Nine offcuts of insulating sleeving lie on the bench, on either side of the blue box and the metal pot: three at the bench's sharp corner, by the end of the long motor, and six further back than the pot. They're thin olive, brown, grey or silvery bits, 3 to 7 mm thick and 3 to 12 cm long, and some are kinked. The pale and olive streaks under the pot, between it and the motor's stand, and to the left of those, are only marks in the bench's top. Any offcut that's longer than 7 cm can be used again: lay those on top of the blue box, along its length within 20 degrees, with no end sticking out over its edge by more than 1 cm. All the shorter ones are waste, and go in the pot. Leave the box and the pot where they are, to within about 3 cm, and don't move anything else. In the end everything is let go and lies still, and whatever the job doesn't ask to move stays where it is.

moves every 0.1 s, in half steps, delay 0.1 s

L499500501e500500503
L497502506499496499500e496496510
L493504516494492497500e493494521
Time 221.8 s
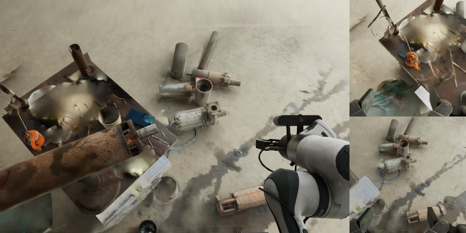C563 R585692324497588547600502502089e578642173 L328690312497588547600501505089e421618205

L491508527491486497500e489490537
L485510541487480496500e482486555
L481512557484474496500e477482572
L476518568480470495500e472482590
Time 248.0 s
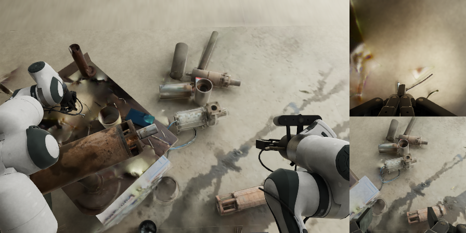C563 R585692324497588547600502502089e578642173 L375776400507600501528497596001e396656295

L580376449494508503500
L585414441494508503500
L595438436494508503500
L604456433493508504500
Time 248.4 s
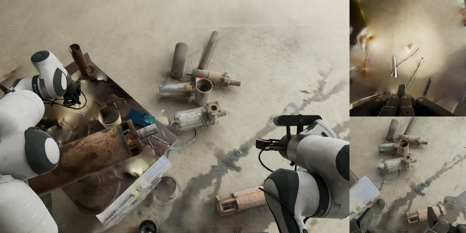C563 R585692324497588547600502502089e578642173 L386763398505600501532498595001e401646291

L578466445496506504500
L577472449499506504500
L578474451499504504500
L578476451500504503500
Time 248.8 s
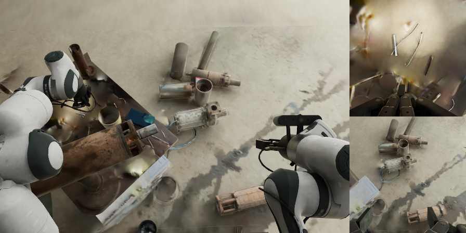C563 R585692324497588547600502502089e578642173 L400762394504600499535500594001e407641288

L588478452500506506500
L593478450500506506500
L577476455501506504500
L567494457501506504500
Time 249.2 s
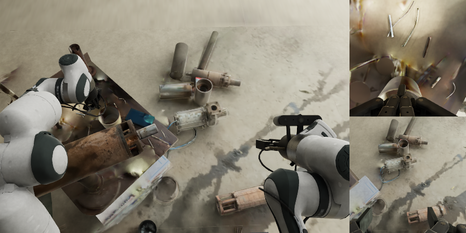C563 R585692324497588547600502502089e578642173 L411763392502600499538500592001e410639287

L555512458501504504500
L536512463
L521524467
L508528477
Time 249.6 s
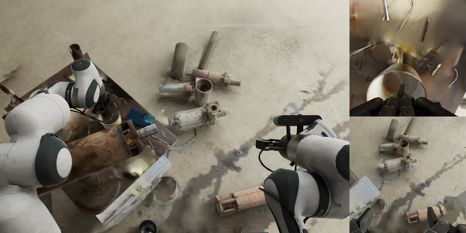C563 R585692324497588547600502502089e578642173 L418767389501600500540500592001e413639287

L501528482
L497530486
L497526489
L497520489
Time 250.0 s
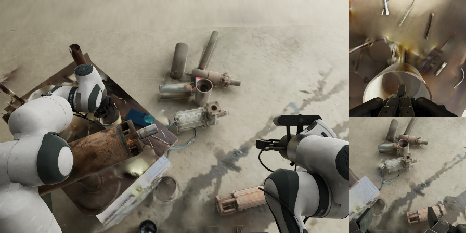C563 R585692324497588547600502502089e578642173 L418773388501600500540500592001e413640288

L497514489
L498504490
L497502492
L497502492
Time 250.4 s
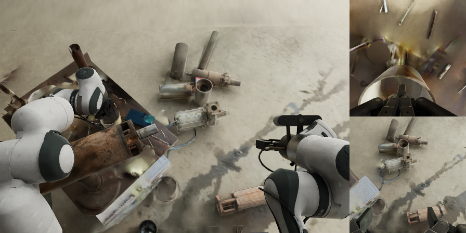C563 R585692324497588547600502502089e578642173 L418776387501600500540500592001e412642290

L497504492
L497506492
L497502492
L498496493
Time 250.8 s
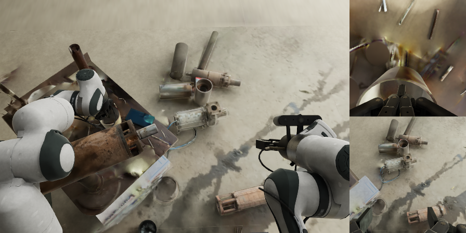C563 R585692324497588547600502502089e578642173 L418779387501600500540500592001e412643291

L498492493
L500488494
L500488494
L498488493
L500488494
L500488494
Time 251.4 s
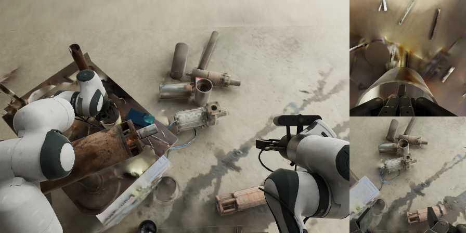C563 R585692324497588547600502502089e578642173 L418779387501600500540500592001e412643291

L500488494
L498488493
L498492490
L498496490
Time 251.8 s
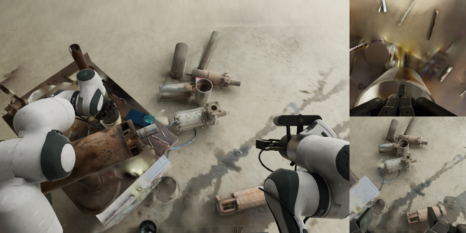C563 R585692324497588547600502502089e578642173 L418778388500600501540499592001e413642290

L498500490
L501500493
L501500496
hold
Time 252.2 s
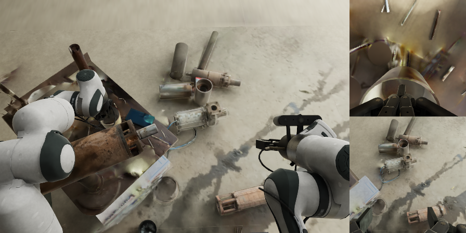C563 R585692324497588547600502502089e578642173 L417778386500600500540500592001e413642290

hold
hold
L500500500500500500514
L500500500500500500514
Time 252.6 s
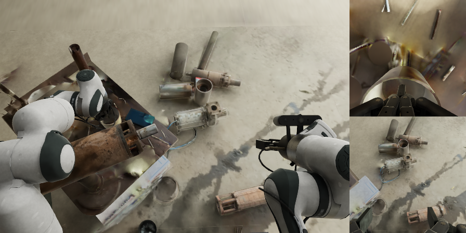C563 R585692324497588547600502502089e578642173 L417777386500600500540500592004e413642290

L497478500500500500510
L494454503
L486412503
L480378503
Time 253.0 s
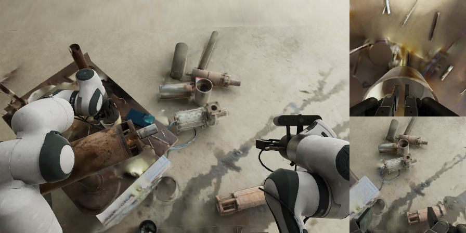C563 R585692324497588547600502502089e578642173 L417773387499600500540500592014e413639288

L452378509499496499500
L428392517499492496500
L413446521500492494500
L408498525498494493500
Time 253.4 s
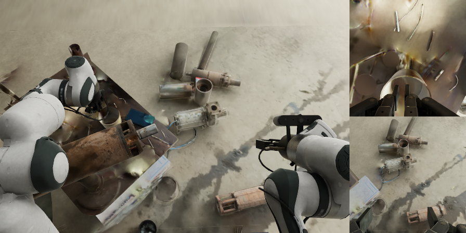C563 R585692324497588547600502502089e578642173 L408755388497600501536500593014e412634282

L416536527498496493500
L423558531498496493500
L427566538498496493500
L437562542500498494500
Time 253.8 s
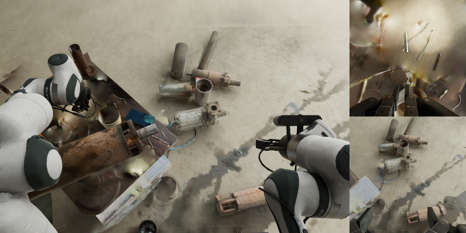C563 R585692324497588547600502502089e578642173 L394759388497600499532502595014e408636283

L436562546501498493500
L430562549503496494500
L444550546503498494500
L443554545504498493500
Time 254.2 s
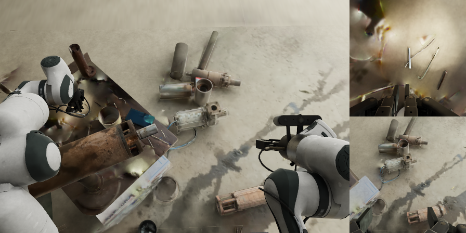C563 R585692324497588547600502502089e578642173 L384765391497600498528503596014e404642288

L444556543504498493500
L457548539504500493500
L461556537503500494500
L468558536504500496500
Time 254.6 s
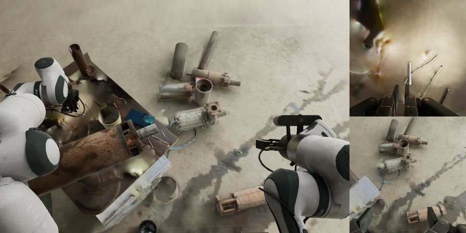C563 R585692324497588547600502502089e578642173 L377770392498600498526503596014e401646291

L475554534504500496500
L482554533506500494500
L486552531506502494500
L489548528506502494500
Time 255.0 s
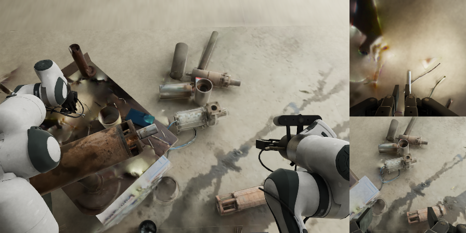C563 R585692324497588547600502502089e578642173 L375776394498600497525503597014e399651293

L491544527506502494500
L492542526506502494500
L492540526507502496500
L493540524506502497500
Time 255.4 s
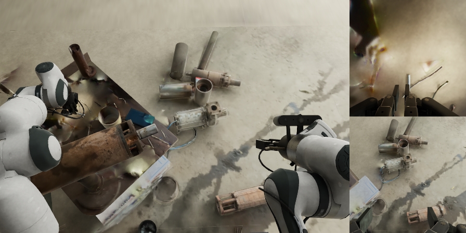C563 R585692324497588547600502502089e578642173 L374780394498600498525503597014e399653295

L493538524506502497500
L493532524504502496500
L493526524504502496500
L493522524506502497500
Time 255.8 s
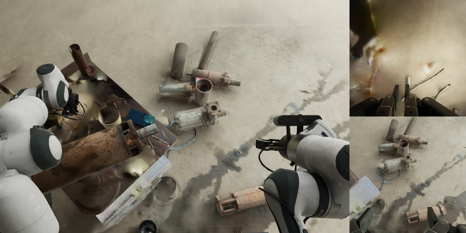C563 R585692324497588547600502502089e578642173 L374782394498600498525503597014e398654295

L495520523506502497500
L496520521504502496500
L496520518504502496500
L497516514
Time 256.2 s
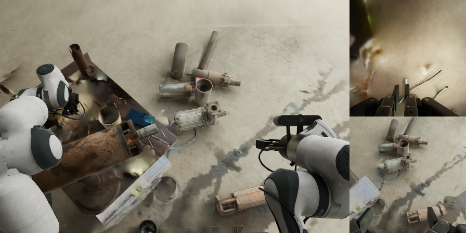C563 R585692324497588547600502502089e578642173 L374783396499600499525501597014e398655296

L497510509
L499502504
L501496501
L504494499
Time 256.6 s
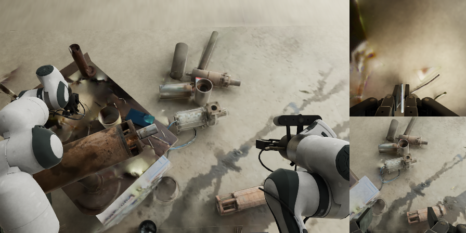C563 R585692324497588547600502502089e578642173 L373785397500600500525500597014e397658297

L504494496
L504496496
L506496494
L504496496
L503496494
L501496493
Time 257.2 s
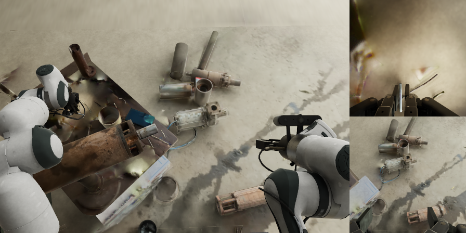C563 R585692324497588547600502502089e578642173 L373785398500600500526500597014e397657297

L501496493
L501496493
L501496493
L501496493
L501498493
L501498496
hold
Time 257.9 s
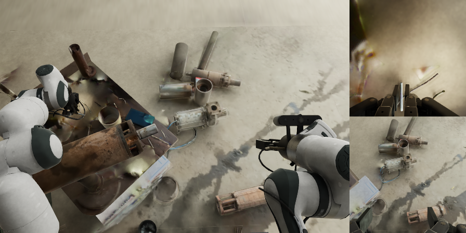C563 R585692324497588547600502502089e578642173 L373784397500600500526500597014e397657297

hold
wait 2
L494506500
L490512502
L487514502
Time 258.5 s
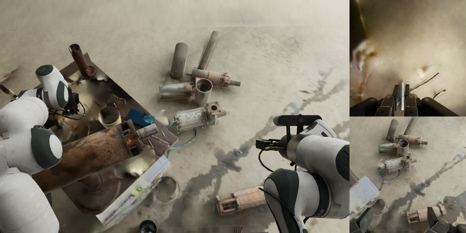C563 R585692324497588547600502502089e578642173 L373784397500600500525500597014e397657297

L489518503
L493522504
L496526507
L497528509
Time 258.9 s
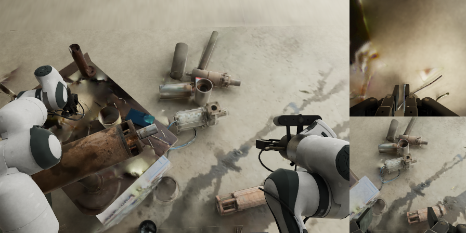C563 R585692324497588547600502502089e578642173 L373785396501600499525501597014e397657297

L496528510
L496526513
L495522514
L493518516
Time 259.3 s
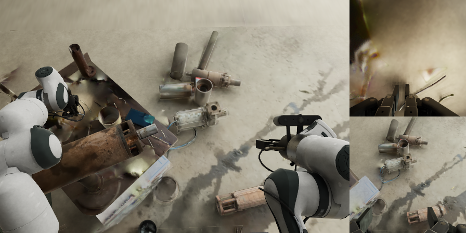C563 R585692324497588547600502502089e578642173 L373786395501600498525501597014e397657297

L495516517
L495516517
L493516516
L495514514
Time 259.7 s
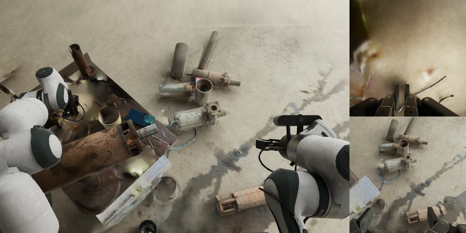C563 R585692324497588547600502502089e578642173 L373787396501600499525501597014e397658297

L495514511
L496514507
L499514504
L499514501
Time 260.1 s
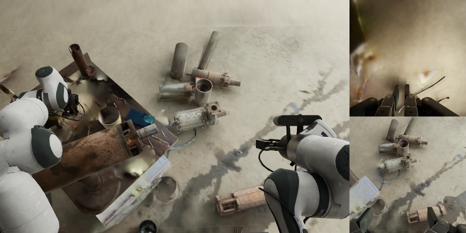C563 R585692324497588547600502502089e578642173 L372787397501600500525500597014e396659297

L500514500
L500514500
L500514500
L500504500
L500494500
L501490501
L500484503
L500486508
L502488513
L502490510
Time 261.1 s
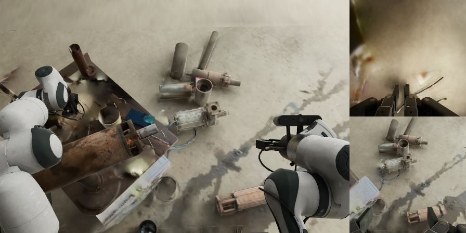C563 R585692324497588547600502502089e578642173 L372786398500600501525499597014e396659298

L503490506
L504490501
L504488499
L504488496
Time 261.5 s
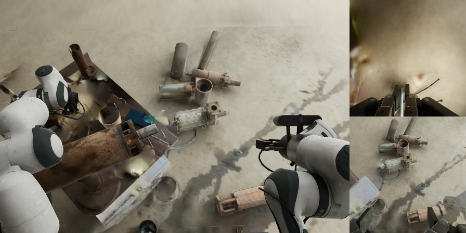C563 R585692324497588547600502502089e578642173 L372787400500600501525499597014e396660298

L503490494
L500492494
L500494494
L499496496
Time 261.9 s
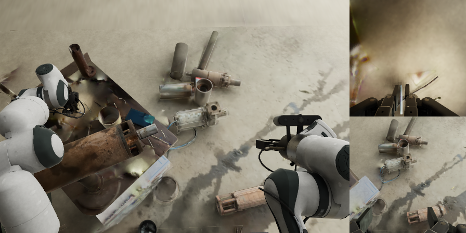C563 R585692324497588547600502502089e578642173 L372786400501600500526500597014e397660298

L499496496
L499496496
L499496496
L499496496
L499496496
L499498496
L499498496
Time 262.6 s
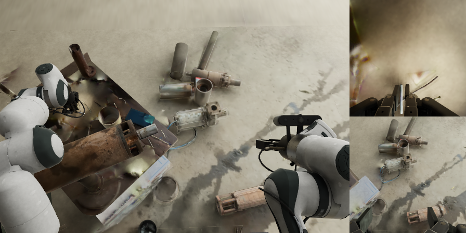C563 R585692324497588547600502502089e578642173 L372785400500600500526500597014e397660298

L500500494
L501500496
L501502496
hold
hold
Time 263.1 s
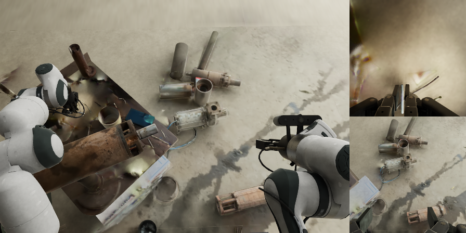C563 R585692324497588547600502502089e578642173 L372785399500600500526500597014e397660298

hold
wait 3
L496502504
L492504506
L492508506
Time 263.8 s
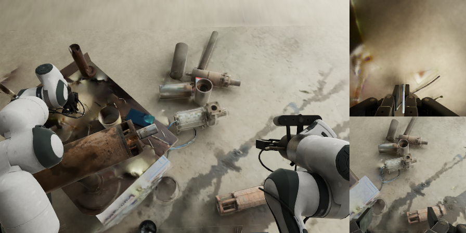C563 R585692324497588547600502502089e578642173 L372785399500600499525500597014e397659298

L494510506
L496514507
L499518507
L499522507
L497524509
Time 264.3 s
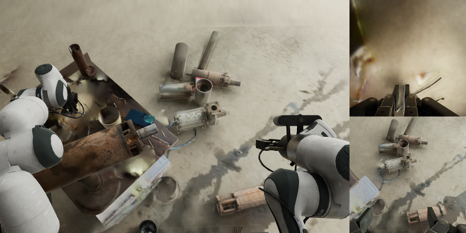C563 R585692324497588547600502502089e578642173 L371786398500600499525501597014e397660298

L497522511
L497520511
L497518514
L497516514
